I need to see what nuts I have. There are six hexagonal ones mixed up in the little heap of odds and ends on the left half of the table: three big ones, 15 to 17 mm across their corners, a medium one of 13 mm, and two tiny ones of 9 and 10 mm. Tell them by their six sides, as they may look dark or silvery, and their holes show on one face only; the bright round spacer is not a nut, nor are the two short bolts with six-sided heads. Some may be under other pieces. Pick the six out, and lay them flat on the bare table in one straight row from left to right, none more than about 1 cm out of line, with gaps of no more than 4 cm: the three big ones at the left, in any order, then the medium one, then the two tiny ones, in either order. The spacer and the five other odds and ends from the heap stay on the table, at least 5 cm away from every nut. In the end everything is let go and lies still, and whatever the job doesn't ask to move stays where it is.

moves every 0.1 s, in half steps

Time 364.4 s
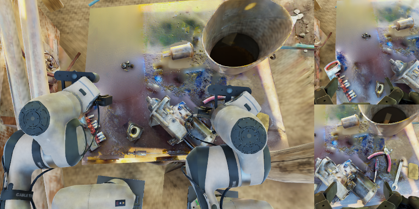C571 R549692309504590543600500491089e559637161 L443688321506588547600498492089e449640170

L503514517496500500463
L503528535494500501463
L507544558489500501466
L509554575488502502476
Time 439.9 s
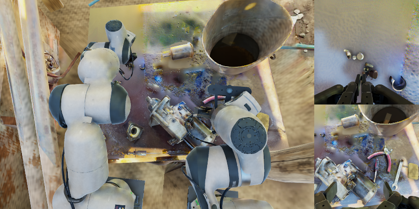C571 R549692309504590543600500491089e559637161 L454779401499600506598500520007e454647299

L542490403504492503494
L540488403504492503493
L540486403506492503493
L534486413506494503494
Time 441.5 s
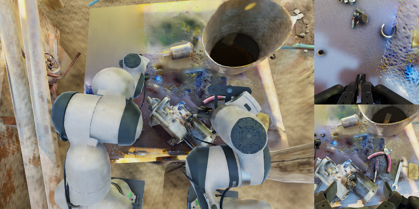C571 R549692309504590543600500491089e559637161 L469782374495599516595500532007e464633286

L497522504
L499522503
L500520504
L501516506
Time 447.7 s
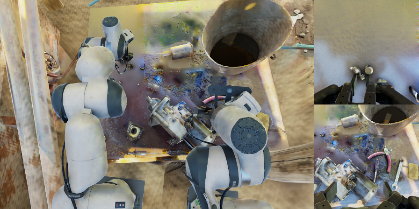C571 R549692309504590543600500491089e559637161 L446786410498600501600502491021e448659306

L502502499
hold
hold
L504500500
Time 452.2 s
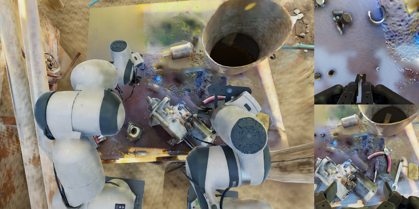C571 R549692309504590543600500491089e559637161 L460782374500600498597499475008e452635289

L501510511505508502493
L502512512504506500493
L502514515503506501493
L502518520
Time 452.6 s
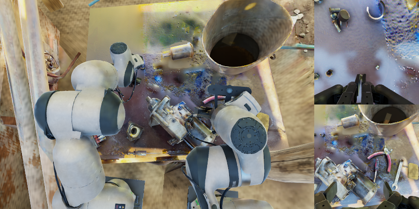C571 R549692309504590543600500491089e559637161 L460783373500600498597499474008e452635290

L503516521
L503514521
L502512524
L503508526
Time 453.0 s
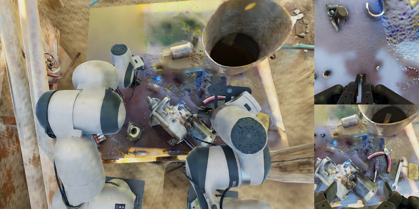C571 R549692309504590543600500491089e559637161 L459785372500600498596499474008e452636291

L503504526
L503502526
L503500526
L503500526
L503500526
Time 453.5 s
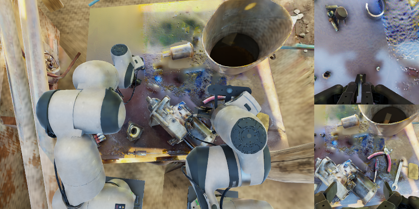C571 R549692309504590543600500491089e559637161 L460786373500600498596499473008e452637291

L502502524
L501502518
L500504512
L498504505
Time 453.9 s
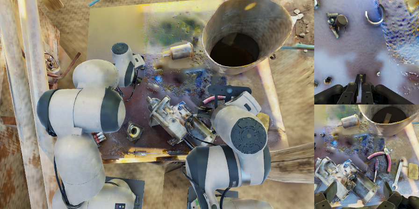C571 R549692309504590543600500491089e559637161 L460786375500600500596500471008e452638292

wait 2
L501498497
L501496497
L501496497
L501496497
L501496497
L501496497
L501496497
L501496497
L501496497
L501496497
L501496497
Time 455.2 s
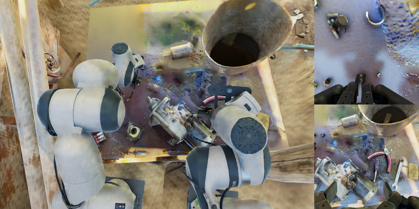C571 R549692309504590543600500491089e559637161 L460786376500600499596500472008e452638292

L501496497
L499496498
L498496497500500500514
L500498496500500500514
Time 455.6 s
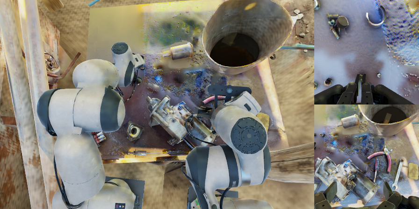C571 R549692309504590543600500491089e559637161 L460786376500600500596500472008e452638292

L500498496500500500513
L499500494
L499480494
L500460496
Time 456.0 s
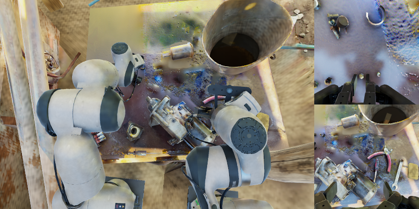C571 R549692309504590543600500491089e559637161 L460785376500600500596500472021e451637292

L497450504500516500500
L495446507498532501500
L488462520498546501500
L479480532496554500500
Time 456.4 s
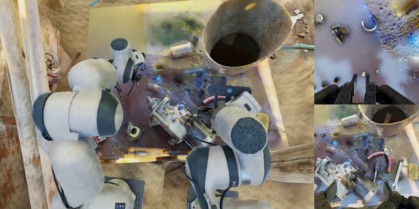C571 R549692309504590543600500491089e559637161 L460778378499600502593501463021e451634289

L472494552495558498500
L467504569495560498500
L467512585495560498500
L470520594495560498500
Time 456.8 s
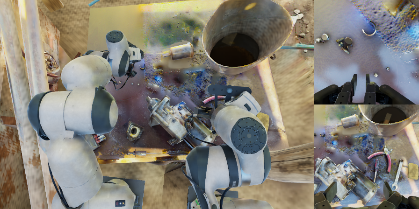C571 R549692309504590543600500491089e559637161 L455774385499600502577502436021e447636291

L471526596495560498500
L474528597495560498500
L476528589495560498500
L478528583495560498500
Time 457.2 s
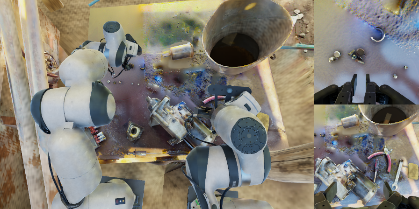C571 R549692309504590543600500491089e559637161 L451775396498600502559502419021e444642296

L482532567494560497500
L486536553494560497500
L492542539494560497500
L497548527495560496500
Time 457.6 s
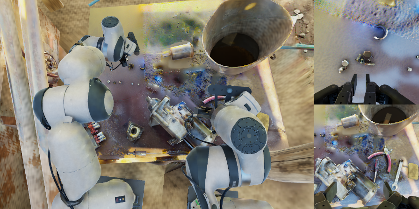C571 R549692309504590543600500491089e559637161 L449777403499600502531502405021e441648300

L500550521495544496500
L501550518496528497500
L498548517496516497500
L500546516496512497500
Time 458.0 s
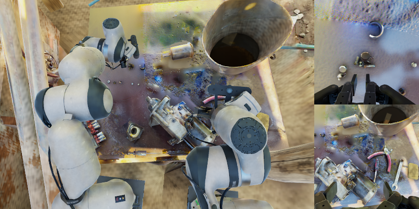C571 R549692309504590543600500491089e559637161 L449781404499600501519501402021e440651302

L498542513498508497500
L498536508498508497500
L498530508499508498500
L497526511499506498500
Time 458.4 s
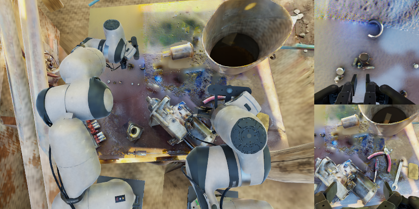C571 R549692309504590543600500491089e559637161 L449783403499600500518500402021e440653303

L502524512501506497500
L508524514501506497500
L512524514501506497500
L517524514499506498500
L518524515499506498500
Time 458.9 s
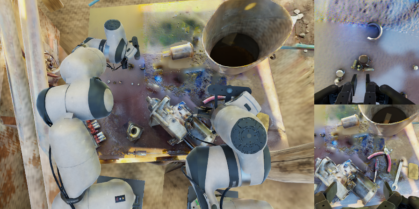C571 R549692309504590543600500491089e559637161 L450783403499600500518500402021e440653303

L519524517
L519524517
L518524515
L512524514
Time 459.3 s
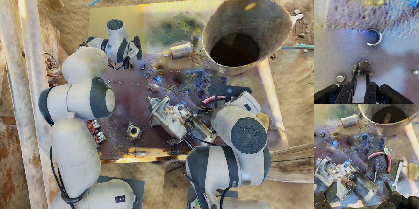C571 R549692309504590543600500491089e559637161 L453783404499600500516500401021e441653303

L508524514
L502524512
L502524512
L501524511
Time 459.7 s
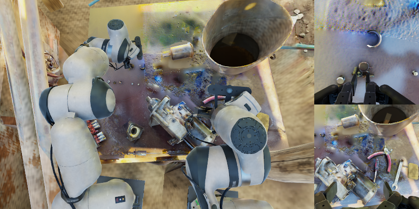C571 R549692309504590543600500491089e559637161 L454784404500600500516500401021e441654303

L501524511
L501522511
L500516509
L499514503
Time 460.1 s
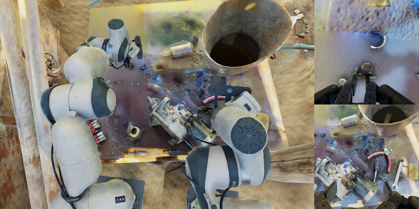C571 R549692309504590543600500491089e559637161 L454785406500600500516500401021e441655304

L500514500
L501514497
L501514497
L501514497
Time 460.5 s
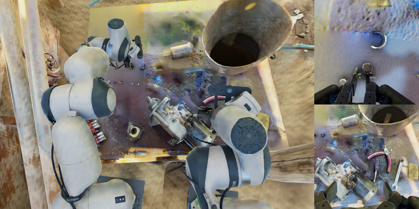C571 R549692309504590543600500491089e559637161 L454785406500600500516500401021e442656305

L500514496
L499504498499506498500
L498494501499510498500
L491494500499516498500
L484492500499520498500
L477494499497516499500
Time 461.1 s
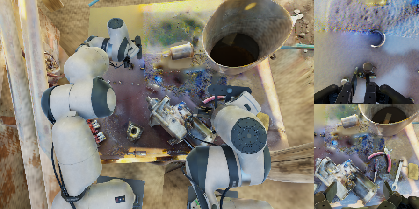C571 R549692309504590543600500491089e559637161 L453785407500600500511500401021e441656305

L474494498497510499500
L477496499497506499500
L483500498
L490504499
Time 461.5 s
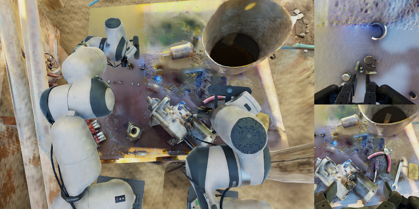C571 R549692309504590543600500491089e559637161 L450785407500600500509500400021e440657305

L494506497
L496506497
L498502497
L498500497
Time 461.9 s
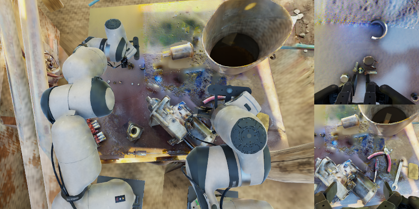C571 R549692309504590543600500491089e559637161 L450787407500600499509500400021e440658305

L498498497
L498498497
L498498497
L498498497
L498498497
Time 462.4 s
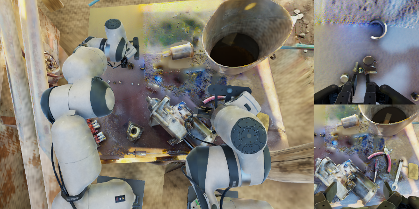C571 R549692309504590543600500491089e559637161 L450787407500600499508500400021e440658305

L498498497
L498498497
L498498497
L498498497
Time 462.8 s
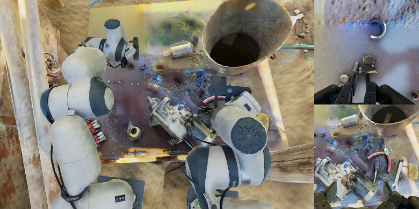C571 R549692309504590543600500491089e559637161 L450787407500600499507499400021e439658305

L500498496
L501498497
L501498497
L501498497
L501498497
L501498497
L501498497
L501498497
L501498497
L501498497
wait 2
L503498501
L503496505
L508498507
L513498507
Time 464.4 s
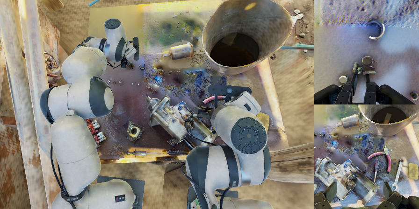C571 R549692309504590543600500491089e559637161 L450787406500600499507499400021e439658305

L517498509
L517498511
L516498512
L514500513
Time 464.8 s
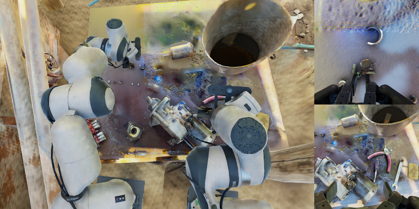C571 R549692309504590543600500491089e559637161 L453787406501600498506498400021e440658305

L511498512
L510498513
L507498512
L502498512
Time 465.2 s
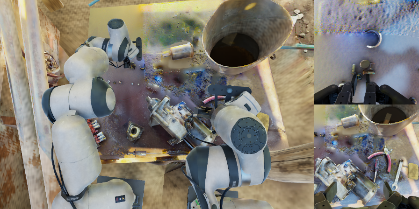C571 R549692309504590543600500491089e559637161 L454787406501600498505498400021e441658305

L502498512
L501498513
L501498513
L501500511
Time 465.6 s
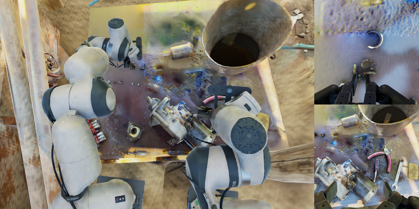C571 R549692309504590543600500491089e559637161 L454786407501600499506499400021e441658305

L500502509
L498504505
L497506504
L497506504
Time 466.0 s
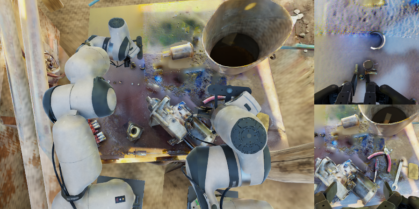C571 R549692309504590543600500491089e559637161 L454786407500600499507499400021e441658306

L499506503
L499504503
hold
hold
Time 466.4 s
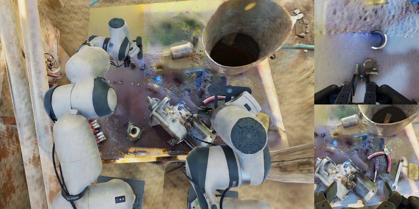C571 R549692309504590543600500491089e559637161 L454787408500600499508499400021e441659306

hold
hold
hold
L501498497500502500480
L501500497500502500480
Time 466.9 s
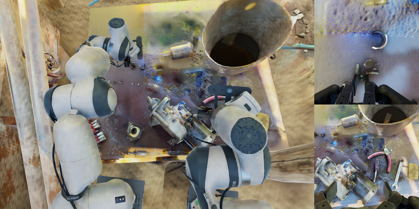C571 R549692309504590543600500491089e559637161 L454787408500600499508499400015e441659306

L501500497500502500482
L499500498500502500489
L499500498500502500489
L499500498500502500489
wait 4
L499492498
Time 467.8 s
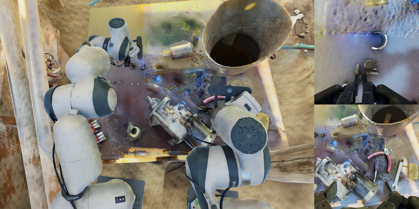C571 R549692309504590543600500491089e559637161 L454787408500600499507499400012e441659306

L499486498
L499472498
L499458498
L499448498
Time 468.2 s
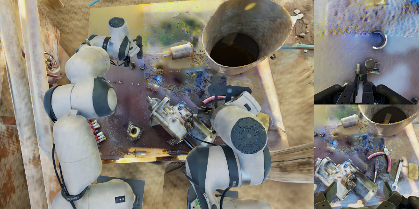C571 R549692309504590543600500491089e559637161 L454785408500600500507500400012e441658306

L500442496
L500452479499488498490
L501464465499476498490
L499478432499464498490
